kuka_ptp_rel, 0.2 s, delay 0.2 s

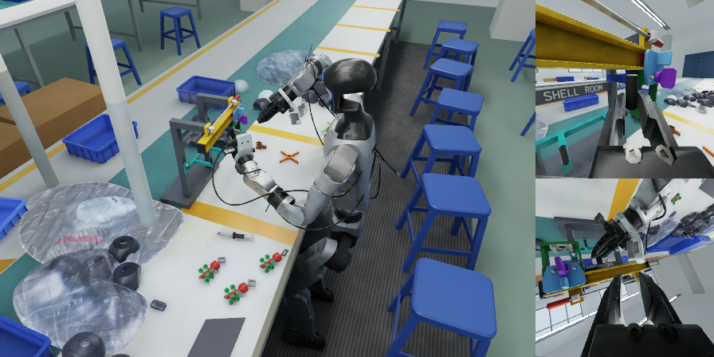R joints -117 -66 66 -31 -12 -11 62, 267 13 318, 64 47 -61, -36 88 30, 21. L joints -32 17 -15 -1 -27 1 -22, 375 -6 232, 64 -69 33, -73 -69 -1, 14. Camera -34 966 893, 22 -75 -63, -96 -28 0

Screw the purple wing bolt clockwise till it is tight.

R: PTP_REL {A1 2.18, A2 1.14, A3 6.29, A4 -3.33, A5 -11.18, A6 5.72, A7 7.96}
R: GRIP(21.7)
L: GRIP(0.0)
